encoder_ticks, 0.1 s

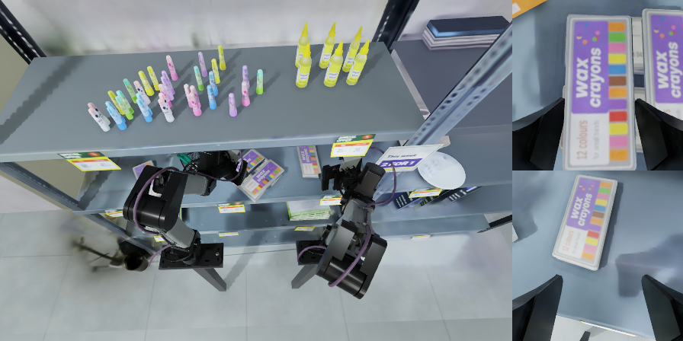R joints -31 54 13 10 -42 -22, 268 -273 90, 89 24 -38, 25 -97 -1, 86. L joints -17 87 26 29 25 13, 320 69 52, 62 -62 -49, -69 -72 4, 73. Camera -199 15 880, 52 -1 -85, -3 -100 -1
1690,2663,2191,2165,1572,1802,86,1858,3040,2341,2374,2327,2191,73

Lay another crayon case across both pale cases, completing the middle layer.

1690,2663,2191,2165,1572,1802,87,1859,3039,2360,2399,2338,2198,60
